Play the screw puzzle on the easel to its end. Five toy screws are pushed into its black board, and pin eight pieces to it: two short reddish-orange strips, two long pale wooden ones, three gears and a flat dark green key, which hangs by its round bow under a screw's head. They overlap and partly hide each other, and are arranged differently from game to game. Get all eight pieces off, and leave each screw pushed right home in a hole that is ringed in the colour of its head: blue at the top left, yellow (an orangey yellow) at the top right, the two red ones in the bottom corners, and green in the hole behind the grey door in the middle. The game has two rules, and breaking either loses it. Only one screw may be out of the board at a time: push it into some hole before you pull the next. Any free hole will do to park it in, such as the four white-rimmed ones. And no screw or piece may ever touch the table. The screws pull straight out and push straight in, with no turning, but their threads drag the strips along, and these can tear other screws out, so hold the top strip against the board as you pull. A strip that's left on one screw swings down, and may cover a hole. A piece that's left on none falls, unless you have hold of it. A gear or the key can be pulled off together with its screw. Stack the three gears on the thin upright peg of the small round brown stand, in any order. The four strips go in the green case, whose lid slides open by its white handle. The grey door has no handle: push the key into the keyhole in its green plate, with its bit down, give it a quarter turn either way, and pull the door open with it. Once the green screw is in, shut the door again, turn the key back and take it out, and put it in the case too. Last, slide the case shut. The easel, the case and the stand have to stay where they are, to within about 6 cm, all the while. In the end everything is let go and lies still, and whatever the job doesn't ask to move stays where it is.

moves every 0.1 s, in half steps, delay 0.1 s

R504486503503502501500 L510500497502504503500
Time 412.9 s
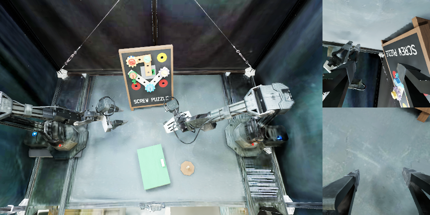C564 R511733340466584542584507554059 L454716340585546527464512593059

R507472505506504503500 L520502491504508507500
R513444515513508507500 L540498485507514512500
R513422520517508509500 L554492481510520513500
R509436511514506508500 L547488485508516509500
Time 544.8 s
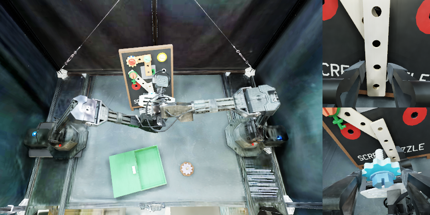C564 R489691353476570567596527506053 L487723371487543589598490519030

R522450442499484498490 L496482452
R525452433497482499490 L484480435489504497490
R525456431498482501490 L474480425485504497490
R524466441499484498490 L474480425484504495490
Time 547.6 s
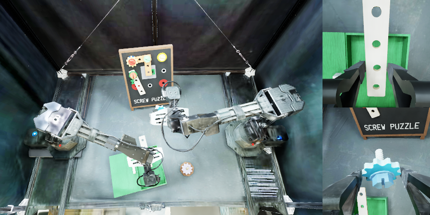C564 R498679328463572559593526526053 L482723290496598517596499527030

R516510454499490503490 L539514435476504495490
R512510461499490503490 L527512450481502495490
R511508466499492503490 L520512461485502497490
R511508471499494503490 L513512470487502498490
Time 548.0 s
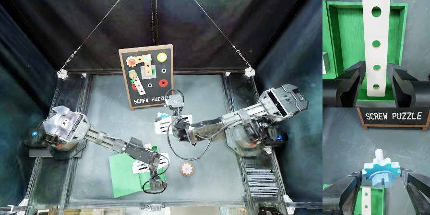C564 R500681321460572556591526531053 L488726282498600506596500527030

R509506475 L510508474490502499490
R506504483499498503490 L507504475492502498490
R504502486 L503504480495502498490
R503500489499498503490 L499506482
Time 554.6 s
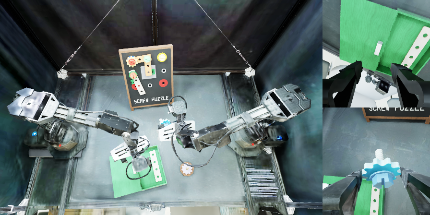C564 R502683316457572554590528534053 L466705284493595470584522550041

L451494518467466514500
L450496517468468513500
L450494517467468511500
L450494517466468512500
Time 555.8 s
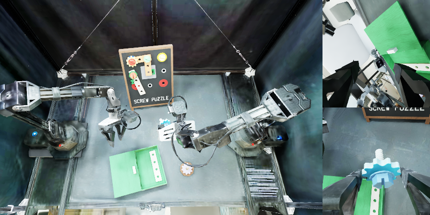C564 R502683316457572554590528534053 L451698301510562423538569561049

L515488544465468515500
L518488540463468516500
L528488537463468516500
L536488532464468513500
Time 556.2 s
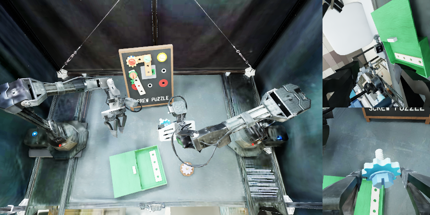C564 R502683316457572554590528534053 L454695309522548415522582552049

L547492526464468513500
L553494525466468512500
L556494522466468512505
L556496522464468513505
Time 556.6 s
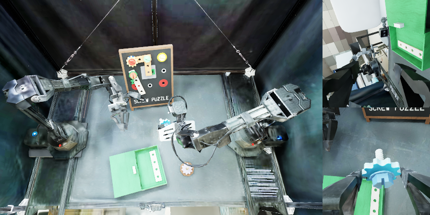C564 R502683316457572554590528534053 L461693314535534413507592538050

L557496523464468513500
L555496524463466512500
L556496522465468511500
L555498520464468513500
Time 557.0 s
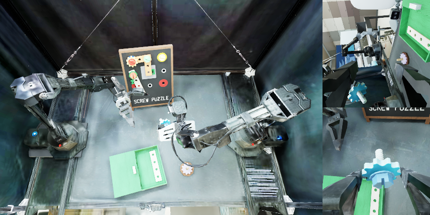C564 R502683316457572554590528534053 L470692318550520416495598520053

L555498520464468513500
L554500518464470513500
L555500517464470513500
L554500515465470515500
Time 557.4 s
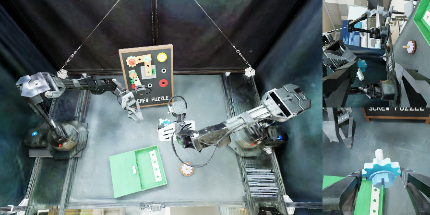C564 R502683316457572554590528534053 L480690323565509425486599500053

L553500509467470514505
L552504507466470512505
L553506496467474511500
L549508489474478510500
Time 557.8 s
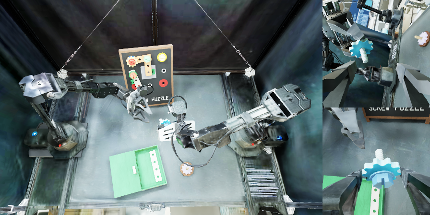C564 R502683316457572554590528534053 L490689326580500440482595476057

L540510485480486509500
L530510483485492506500
L525508484490494506500
L522506483491496505500
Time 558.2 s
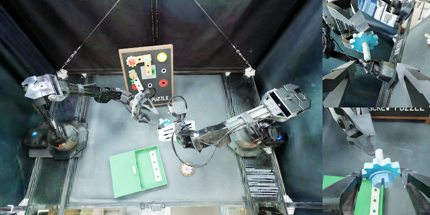C564 R502683316457572554590528534053 L495689325584498446481593468057

L522504486492498502500
L516504488494500501500
L515506489
L516502488
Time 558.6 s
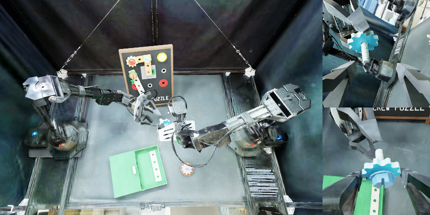C564 R502683316457572554590528534053 L497689323585498447480592465057

L514504488
L510504490
L504500495
L503496498499500498500
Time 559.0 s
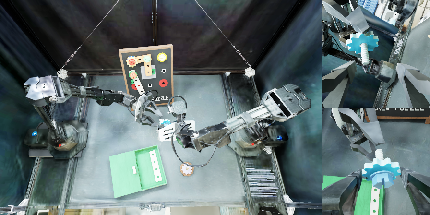C564 R502683316457572554590528534053 L499689322585498448480592465057

hold
L503498498
L502498495
L503498496
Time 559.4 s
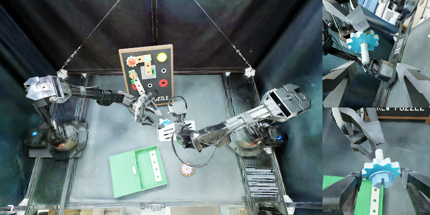C564 R502683316457572554590528534053 L499689323585498448480591465057

L502498495
L502498495
L502498495
L502498495
L502500495
L503498496
L502498495
L502498495
L502498495
L502500495
L502496495
L502500495
L502498495
L501496497
hold
L502500495
L502498495
L502498495
L502498495
L502496495
L502498495
L509484488
L516468480501502497500
L520456475
L521452472502504495500
L519460473500504496500
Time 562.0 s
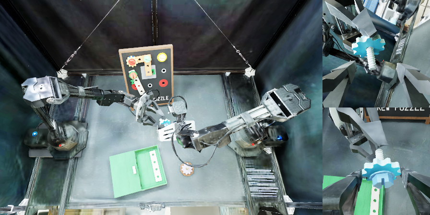C564 R502683316457572554590528534053 L501685321586499448480592465057

L518466474
L512474477
L510482481
L506500483
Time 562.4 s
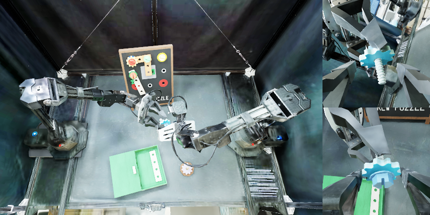C564 R502683316457572554590528534053 L503682318585499448480592466057

L504516482498502501500
L501524481
L500530479
L503516480500502500500
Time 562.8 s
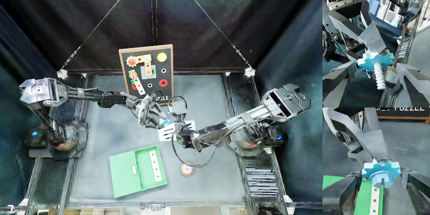C564 R502683315457572554590528534053 L504682316585498448481592466058

L504500479501502497500
L505498476
L507496471
L506496474
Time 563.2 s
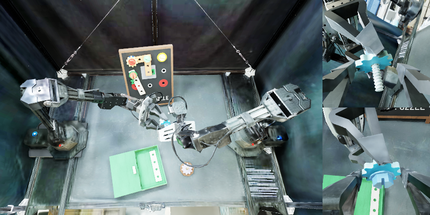C564 R502683315457572554590528534053 L504682315586498449482592466058

R499498503 L503504477496504497500
R499498503 L500512479493502499500
L500514484490502499500
L501516490480498497500
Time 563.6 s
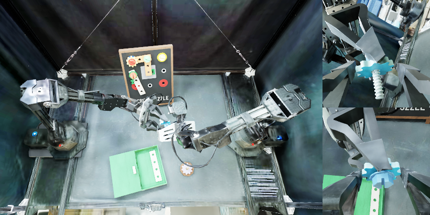C564 R502683315457572554590528535053 L505682313586496449483592464058

L502508495471494493500
L500508496470492492500
L501508497473492492500
L500508496482496496500
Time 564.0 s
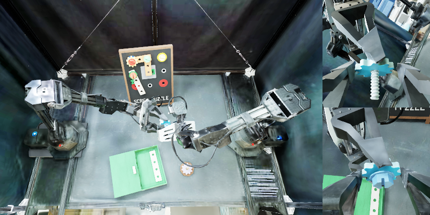C564 R502683315457572554590528534053 L505681314588485454489586450058

L501510493490500499500
L500512491496502500460
L500514491498502501460
L500514491499502503460
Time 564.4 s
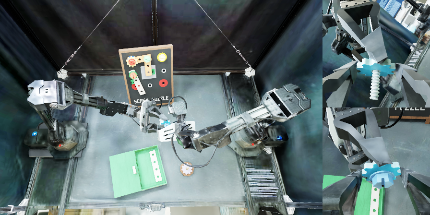C564 R502683315457572554590528534053 L505681314588481457492584446051

L500512491498502501460
L500514491499502503460
L500512491
L500512491
L499512489
L499514489
L499512494
L500514491
L500512491
L499512489
L500512491
L498514492
L498512492
L499514494
L500512491
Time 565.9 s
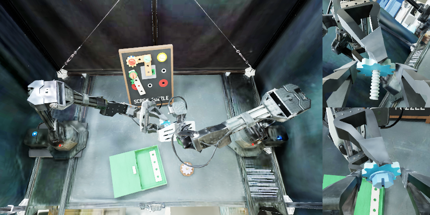C564 R502683315457572554590528534053 L505681314588480457492583445051

L499512494
L499510494
L499512494
L499510494
L499512494
L499512494
L499512494
L501512493
L499512494
L499510494
L499512494
L501512493
L499512494
L499512494
L499512494
L499512494
R499496503500500500514 L499512494
R497492502501500502506 L499512494
R497492499501500502505 L501512493
R499494494 L500506496
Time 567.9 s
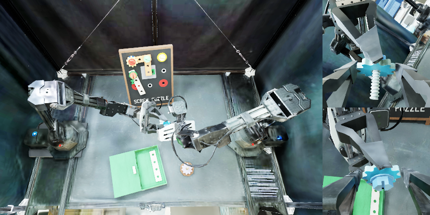C564 R502683316457571555590528535057 L505682313588481456491583446051

R505490484497500502500 L501506497
R507484475496500505500 L501504497
R510490474501510513500 L498504497
R509500472504516519500 L499506498
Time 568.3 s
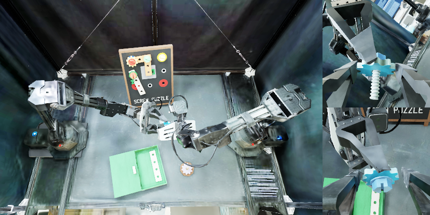C564 R503681316456570557590531531057 L505682313588481456490583445051

R509506475502510512500
R508510482505514513500 L499506498
R507510484506522522500
R508510482507524526500
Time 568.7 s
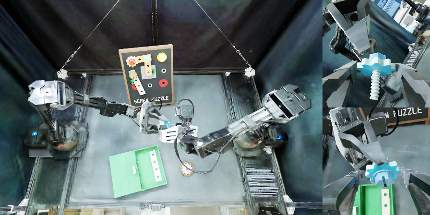C564 R503680314455563563589541522057 L505682313588482456490583445051

R510508481508524527500
R509508483510526526500
R507504484507526526500
R506506483507516517500
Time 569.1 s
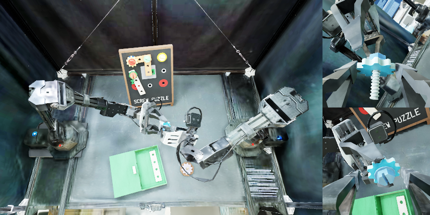C564 R504679313456551574582557509057 L505683313588482456490583445051

R506504485503508510500
R502504487
R502506487
R503508489
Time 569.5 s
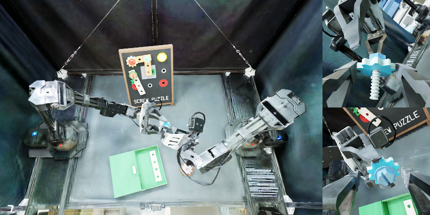C564 R505679313457546578578563505057 L505683313588482456490583445051

R504504491
R504504491
R504506491
R505506493
R504506491
R504506491
R504506491
R505506493
R504506491
R503506494
R503504496
R504506495
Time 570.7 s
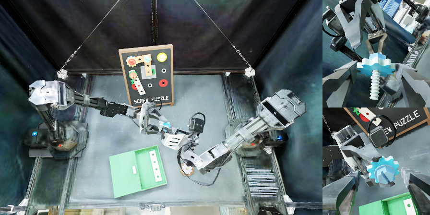C564 R505679312457547577578562506057 L505683313588481456490583445051

R504504495
R503504496
R503504496
R503504498
R503504498
R503504498
R502504499
R502504499
R502504499
R503502496
R502504499
R502504499
R503504496
R502504499
R501514493501500502500
R500524488
R500526488503500501500
R499520489
R499512494503498501500
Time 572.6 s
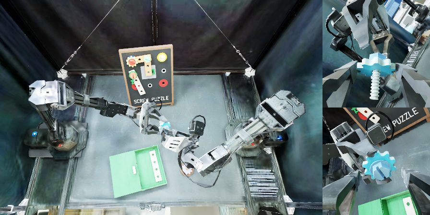C564 R505682311457546578577564505057 L505683313588481456490583445051

R499510498502498499469
R499508498502498499469
R499504498500500500481
R501504497
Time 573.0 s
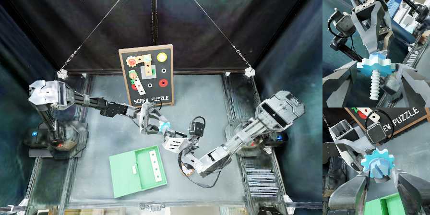C564 R505682310456545578577564506029 L505683313588481456490583445051

R499506503
R496506509
R494508515
R494508517
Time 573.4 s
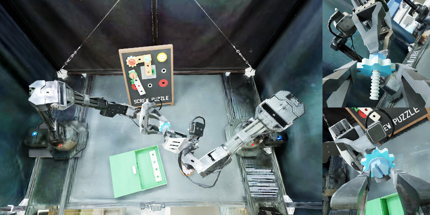C564 R505683310455545577577564506027 L505683313588481456490583445051

R493508520
R494506517
R496506514
R497506511502502499473
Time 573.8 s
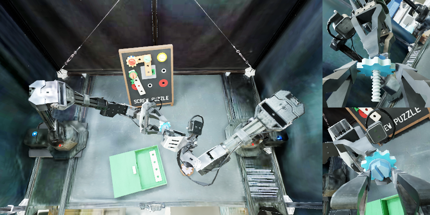C564 R504683312455545577576564507027 L505683313588481456490583445051

R498506513502504499473
R498506513502504499478
R500504512502504499478
R500506512502504499478
R498506513
R498506513
R500506512
R500504512
R500504512
R500506512
R499508510
R500508512
R499506510
R499506510
R500504512
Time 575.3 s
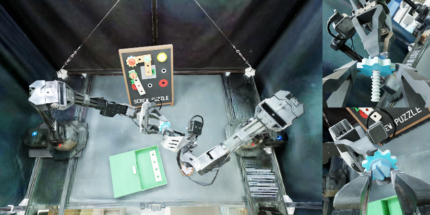C564 R503683312455545577576565507023 L505683313588482456490583445051

R499506510
R498506513
R499506510
R500506512
R500506512
R500506512
R500506512
R499506510
R499504510
R499504510
R500504512
R499504510
R499504510
R499504510
R499504510
R501496506499502498490 L500490504499500498490
R503488505497502502490 L499476507500498496490
R505486497 L502478508
R509482488497500502490 L501480511
R516478475 L499480507
R520474466 L501482506
R527468455 L498484505
R533464449 L499488510
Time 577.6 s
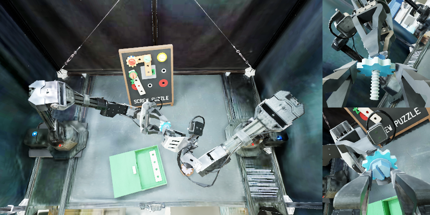C564 R504682310456544578576565506023 L505682313588481457491583445051

R537454452 L496492509
R540444457 L493496508502500499490
R543426467 L490498510503502498490
R544414480 L485502513508502498490
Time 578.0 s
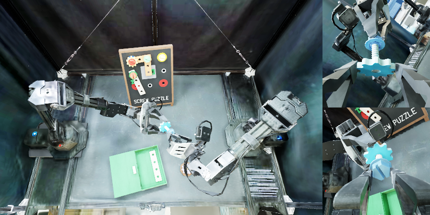C564 R510676304456545578576564507023 L505681312587480456491583445051

R536420487 L486500517508500498490
R534422488 L489510522513500495490
R535418485 L492514523517502490490
R529432486497494502490 L497514523514500492490
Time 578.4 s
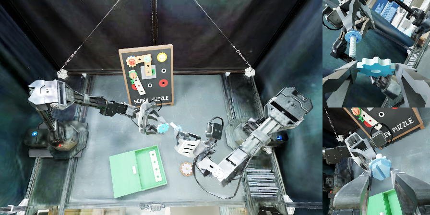C564 R516664303457545578577564505023 L503682311585480451491586450051

R523446487 L505516518521502488490
R518454488 L510516510530506483490
R512464489 L517518497534512479490
R508476489497496504490 L522522490536514478490
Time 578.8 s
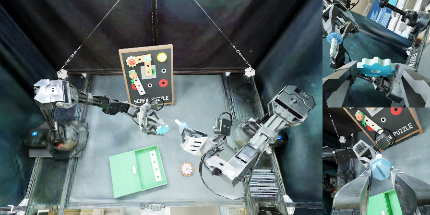C564 R519656303457545578577564506023 L503685310580481443496593463051

R504484491 L525522488537514477490
R505488488 L526522485537514477490
R502488487497494502490 L526522485537512477490
R502488487497494502490 L526520485537512477490
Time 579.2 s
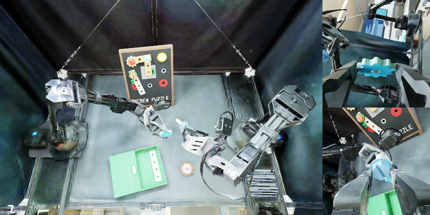C564 R519655303457545578577564505023 L507688306571484432506598483051

R504488486497494502490 L527522483537514477490
R505488488497496502490 L529522482537514477490
R502488487497494504490 L528522484537514477490
R503488489497494502490 L530520483539514476490
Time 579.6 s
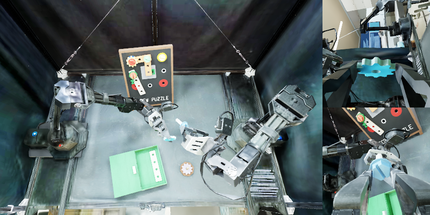C564 R519655303457545578577564505023 L511693300561492421521598506051

R504490486497494502490 L529520486539512476490
R503490489 L530518483538512474490
R504490486 L530518483538512474490
R504490486 L531518485538512474490
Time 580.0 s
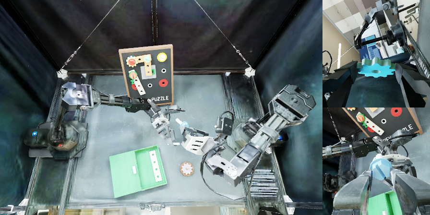C564 R519655303457545578577564505023 L514696296553501415533592522051

R504490486 L532518487539512476490
R503490489 L532518487539512476490
R502490487497494502490 L532518487538512474490
R501492490 L532516487538514474490
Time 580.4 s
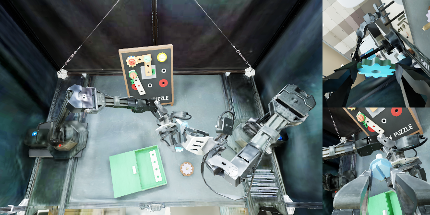C564 R520655303456545578577564506023 L518701290544515411550578538051

R502492492 L533514486538512474490
R502494492 L534514488538512474490
R502492492 L533514486537512472490
R502494492 L534514488537512472490
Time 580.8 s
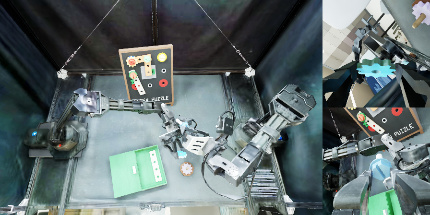C564 R520655303456545578576564506023 L522704286538528412562563546051

R502494492 L534514488537512472490
R502494492 L537510488537512472490
R503494494 L537510488539512471490
R502492492 L537508488537512472490
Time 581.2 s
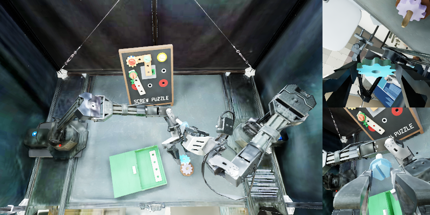C564 R520654303456545578576564506023 L525709281533542415575543550051

R502494492 L535510489537512472490
R502494492 L535508489536512471490
R502494492 L532514496536510471490
R502494492 L532520500534510472490
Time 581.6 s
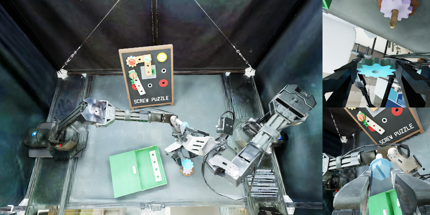C564 R520654303456545578576564506023 L529713277531555423585521549051

R502494492 L525524507527506478490
R502494492 L518522513519502485490
R502494492 L515516515514500488490
R502494492 L512514514509498491490
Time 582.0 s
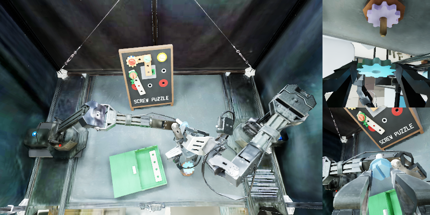C564 R520654303456545578576564506023 L530719275532564430590503544051

R502494492 L511512515506498494490
R502494492 L511514515504496495490
R501496493 L510512513503496496490
R501496497 L509508511502496495490
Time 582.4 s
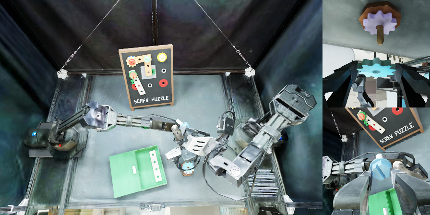C564 R520654302455546577576564506023 L531723275532565432590501543051

L509500511
L511494512500496496490
L509492509
L511490512498494497490
